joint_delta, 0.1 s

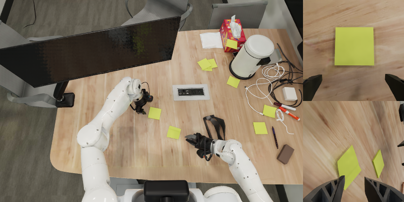R joints -119 -36 95 -115 -39 -39 28, 330 -176 79, 38 72 -59, 44 42 80, 24. L joints 21 -70 -16 -52 1 15 -78, 521 68 80, -7 -32 -95, -98 22 0, 79. Camera 67 49 1164, 42 -1 -91, 0 -100 1

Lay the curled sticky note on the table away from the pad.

R480513513491506501501501 L500500500500500500500501
